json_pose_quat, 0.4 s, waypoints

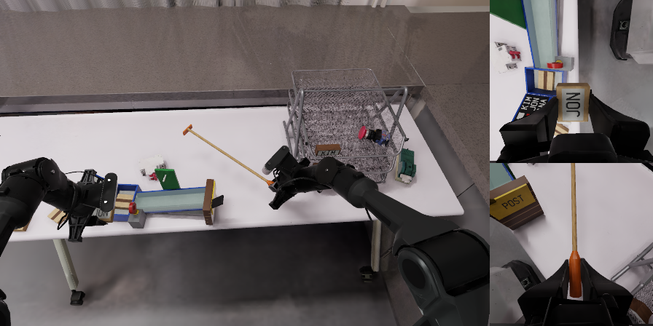R 401 -108 104, 39 44 -81, 79 -61 5, 16. L 317 320 141, 17 -9 -98, -98 2 -17, 41. Camera 7 -2 773, 57 -4 -82, -4 -100 1
{"right": {"position": [0.401, -0.108, 0.104], "rotation": [0.116, -0.851, -0.425, -0.287], "gripper": 0.016}, "left": {"position": [0.317, 0.320, 0.141], "rotation": [0.030, -0.693, 0.714, -0.092], "gripper": 0.041}}

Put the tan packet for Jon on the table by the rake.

{"right": {"position": [0.482, -0.019, 0.084], "rotation": [0.125, -0.847, -0.425, -0.292], "gripper": 0.000}, "left": {"gripper": 0.035}}
